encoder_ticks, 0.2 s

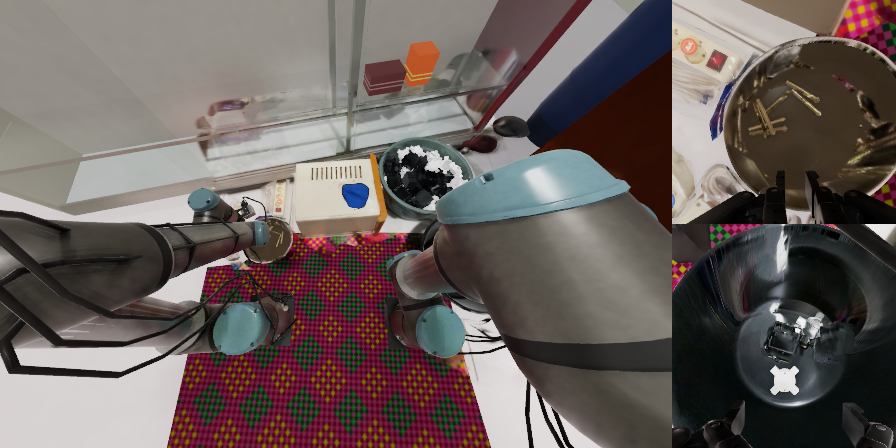R joints 16 -97 132 -125 -90 21, 227 -571 94, -1 0 -100, 100 -8 -1, 87. L joints 94 -79 144 -155 -90 -116, 335 405 -40, 0 0 -100, -86 -51 0, 22. Camera 67 9 747, 38 1 -93, 2 -100 -1
2230,949,3547,624,1021,2283,87,3117,1146,3692,282,1023,724,22

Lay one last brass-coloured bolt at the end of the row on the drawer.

2230,949,3547,624,1021,2283,88,3078,1282,3656,185,1013,932,22
